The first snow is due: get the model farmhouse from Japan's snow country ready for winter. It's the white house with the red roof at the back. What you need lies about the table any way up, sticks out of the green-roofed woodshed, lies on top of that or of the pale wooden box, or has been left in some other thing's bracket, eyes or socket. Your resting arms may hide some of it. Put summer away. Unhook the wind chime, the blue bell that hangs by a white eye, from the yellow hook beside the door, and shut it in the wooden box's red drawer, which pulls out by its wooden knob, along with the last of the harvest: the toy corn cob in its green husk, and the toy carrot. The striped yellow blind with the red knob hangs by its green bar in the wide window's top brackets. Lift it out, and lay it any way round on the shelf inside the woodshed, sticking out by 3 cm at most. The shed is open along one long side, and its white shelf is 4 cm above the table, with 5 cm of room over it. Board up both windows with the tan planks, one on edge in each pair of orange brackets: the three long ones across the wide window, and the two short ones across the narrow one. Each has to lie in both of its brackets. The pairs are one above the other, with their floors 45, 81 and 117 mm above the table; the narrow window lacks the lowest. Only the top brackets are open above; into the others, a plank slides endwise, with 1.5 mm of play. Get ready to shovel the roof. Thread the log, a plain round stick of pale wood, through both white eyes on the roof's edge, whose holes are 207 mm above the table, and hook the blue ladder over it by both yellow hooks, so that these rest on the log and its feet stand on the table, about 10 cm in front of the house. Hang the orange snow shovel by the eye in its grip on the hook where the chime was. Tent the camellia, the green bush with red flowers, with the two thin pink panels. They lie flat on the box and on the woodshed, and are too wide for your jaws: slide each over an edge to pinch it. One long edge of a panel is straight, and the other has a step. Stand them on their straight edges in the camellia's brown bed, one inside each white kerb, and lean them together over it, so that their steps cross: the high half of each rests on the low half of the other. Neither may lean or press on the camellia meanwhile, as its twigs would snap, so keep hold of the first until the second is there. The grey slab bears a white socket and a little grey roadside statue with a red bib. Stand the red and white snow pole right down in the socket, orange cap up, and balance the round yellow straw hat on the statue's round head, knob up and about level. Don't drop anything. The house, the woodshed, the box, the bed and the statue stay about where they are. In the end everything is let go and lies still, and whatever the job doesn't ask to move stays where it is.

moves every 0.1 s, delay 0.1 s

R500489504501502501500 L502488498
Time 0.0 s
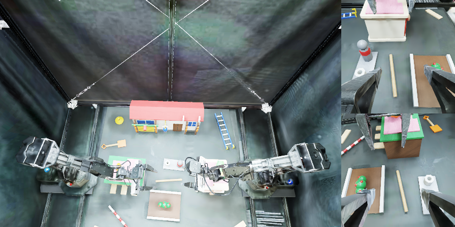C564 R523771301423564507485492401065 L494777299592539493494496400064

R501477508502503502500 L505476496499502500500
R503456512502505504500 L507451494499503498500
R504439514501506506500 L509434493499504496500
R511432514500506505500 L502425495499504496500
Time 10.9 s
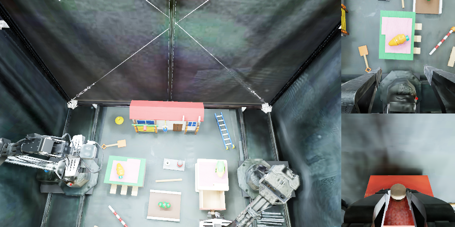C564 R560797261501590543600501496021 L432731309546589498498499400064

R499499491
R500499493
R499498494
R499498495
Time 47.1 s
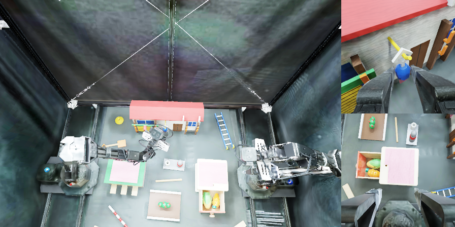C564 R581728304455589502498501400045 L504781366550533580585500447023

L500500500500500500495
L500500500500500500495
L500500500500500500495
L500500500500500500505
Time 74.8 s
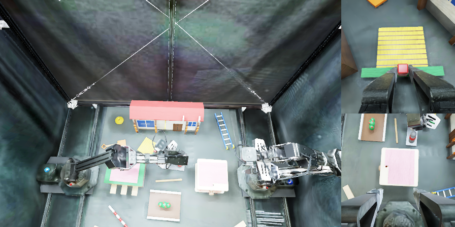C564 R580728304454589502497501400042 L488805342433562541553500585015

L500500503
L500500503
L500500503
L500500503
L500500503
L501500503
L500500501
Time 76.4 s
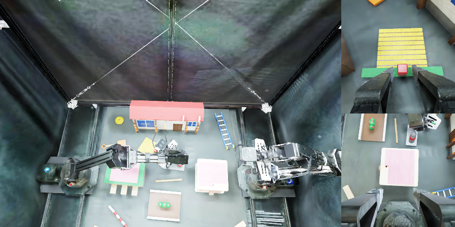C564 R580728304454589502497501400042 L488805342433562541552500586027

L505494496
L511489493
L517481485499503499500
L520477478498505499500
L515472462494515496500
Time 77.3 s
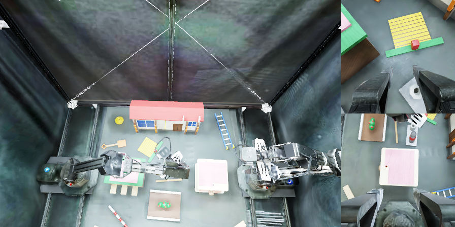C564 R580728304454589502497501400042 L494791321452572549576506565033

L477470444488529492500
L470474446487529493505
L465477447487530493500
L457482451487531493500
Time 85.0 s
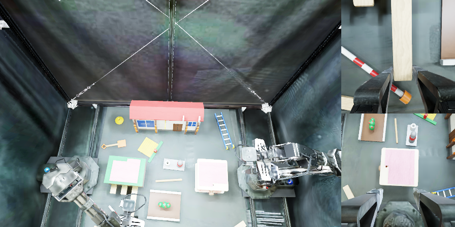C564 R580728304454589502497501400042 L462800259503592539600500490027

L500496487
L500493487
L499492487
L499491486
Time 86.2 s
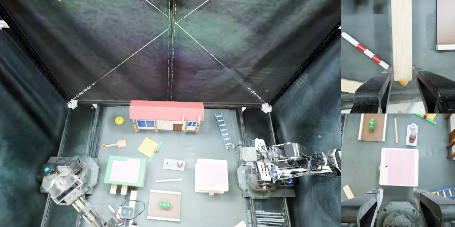C564 R580728304454589502497501400042 L461795253503592540600501490027

L499499495
L499499496
L499499497
hold
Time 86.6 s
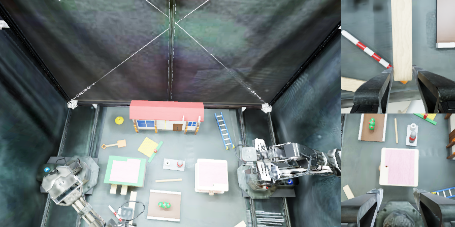C564 R580728304454589502497501400042 L461795252504592539600500490027

hold
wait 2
R490507500496503497500 L505493505504505500490
R481514501491505493500 L510487511509510500490
R466522512483510489508 L518475521517517500490
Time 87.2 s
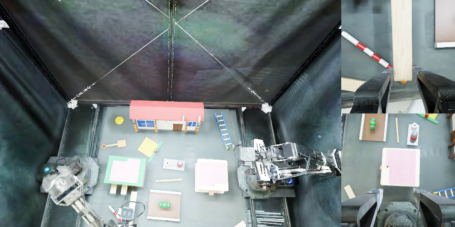C564 R578730304457591499495497400042 L463793253506590542599501486027

R456525521477513487508 L524468527522521501490
R448518528471512487505 L527462531526522502490
R444507528469509488500 L529459533528522503490
R444494527467509489500 L530456534530520504490
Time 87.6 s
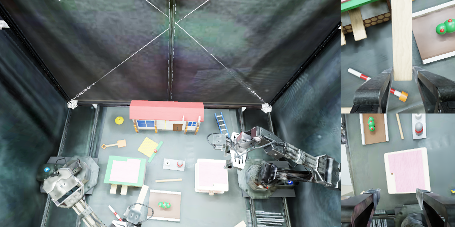C564 R560737312473593475478469408050 L471781263517575563591512461027

R444484526468510491500 L531456534531517504490
R453475520472507494500 L532454536533514505490
R460470515476505498500 L533453537534512506490
R474471509482502500500 L533454541535507506490
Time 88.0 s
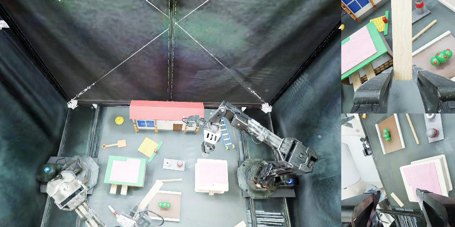C564 R542733321479582446464442427050 L481767273528549583579537451027

R483475505487500502500 L534455541535504506490
R493482502494499503500 L534459541536501507490
R499487499498499503500 L534463540536499507490
R502490498 L533469539536498508490
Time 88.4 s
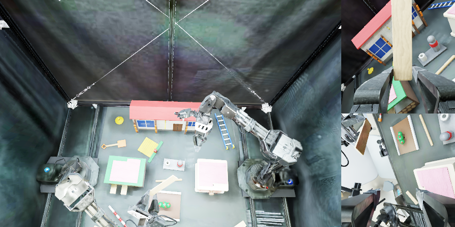C564 R537729323479575438463435434050 L493754286530513595571563469027

R502491498 L532473538535497508490
R503491498 L531478537535495509490
R503491498 L530480536535494510490
R503492498 L530481536534493511490
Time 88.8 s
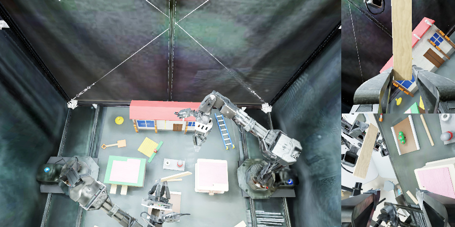C564 R537728322479575437463434434050 L504747297527476593562578503027

R502493499 L530481536533493512490
R502495499 L530481536533492513490
R501497499 L529481535533491513490
L526483531529492511490
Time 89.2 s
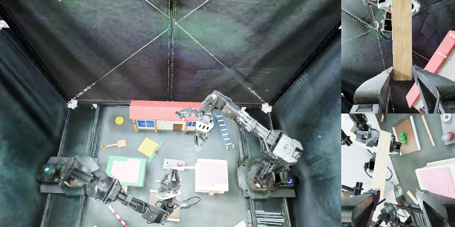C564 R538727322478575438464434434050 L515742309526445579546579540027

L522484527525493509490
L516487520518495506490
L512490514513496505490
L507492508507498502490
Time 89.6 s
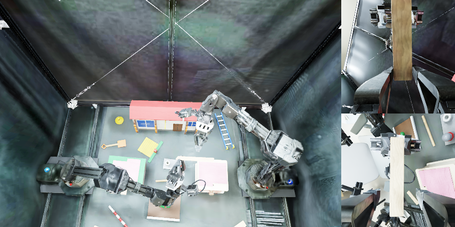C564 R538726322478575438464434434050 L522740316527430566534571562027

L503493504503500500490
L500494503
L500495503
L499495504
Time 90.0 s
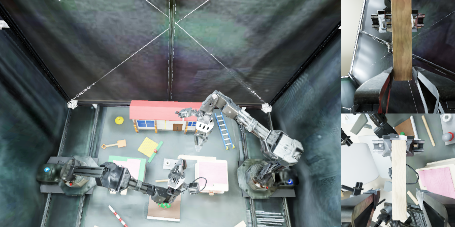C564 R538726322478575438464434434050 L523740316528428564533570564027

L499495504
L499495504
L499496503
L499496502
L499496501
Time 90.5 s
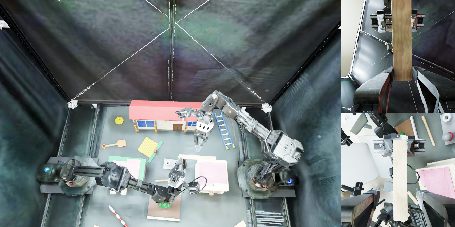C564 R538726322478575438464434434050 L523739317528428564533570564027

L499496500
L499496500
L499497500
L499497500
L499498500
hold
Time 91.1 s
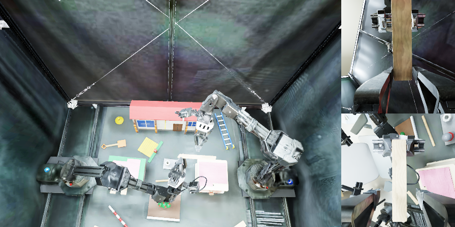C564 R538726322478575438464434434050 L523739317527428564533569564027

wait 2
R500506495499501501500
R499512490
R498518484498502501500
R497520482497502500500
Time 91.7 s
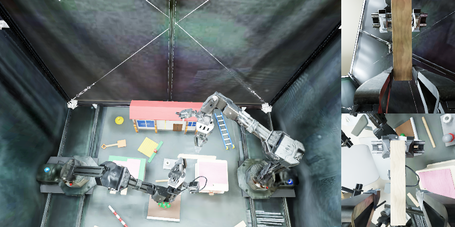C564 R537730321475574438464433435050 L523739317527428564533569564027

R497518482
R498514484
R498511487
R498508489
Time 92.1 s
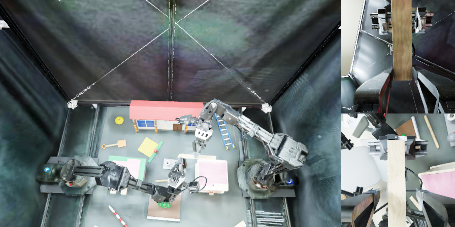C564 R536734316474573437463432436050 L523739317527428564534569564027

R500505492
R501504495
R501502496500499500492
R501502496499499500492
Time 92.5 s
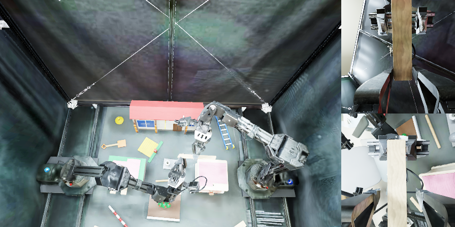C564 R536735315474573437463432436047 L522739317527428564534569564027

R501502496499499499484
R501502496499499499484
R500502497500499499484
R500502497500499499484
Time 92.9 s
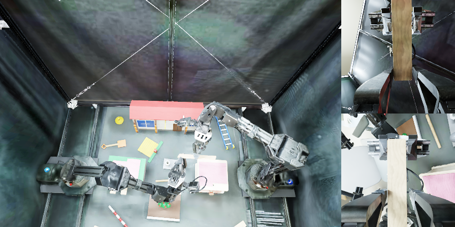C564 R536735315474573436464432436026 L523739317527428564533570564027

R501502499500500499484
R500501499500500499485
R500501499500500499492
R500501499500500499492
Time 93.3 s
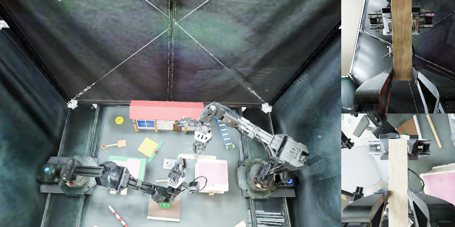C564 R536735315474573436464432436025 L523739317527428564534570564027

R500501500500500500492
hold
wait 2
R489504504503498503490 L500500500500499500514
R478508509507497506490 L500500501500499500514
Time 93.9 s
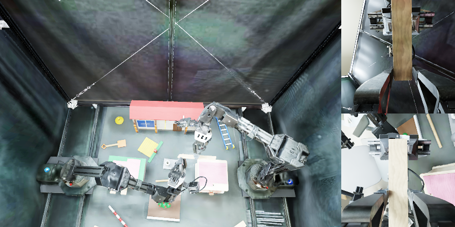C564 R536736315475573437465432436025 L522739317527428564533570564030

R465510515510496509490 L498508493500500500510
R459507519511495512490 L495517486
R464504518510496511490 L494524479499501502500
R471502516508498509490 L496530471498502504500
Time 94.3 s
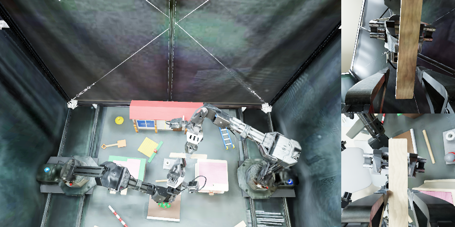C564 R524740318472578443476437426025 L520740316524428565534569564040

R483499513505500506490 L501519476492507511500
R490496509502500505490 L504508486486510516500
R495495506501500504490 L503496499479512519500
R495494505500501503490 L500491504474513519500
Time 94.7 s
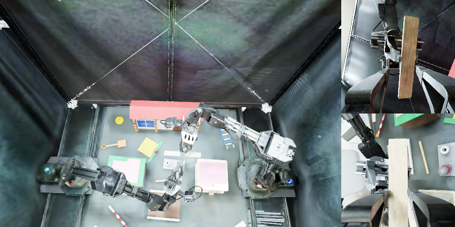C564 R521741320470579446478439423025 L520742311540443572528582550040

R496494505500501503490 L498496504471515519500
R496494505 L498502500471518518500
R497496504 L498507497471520516500
R498497505 L499510495472521514500
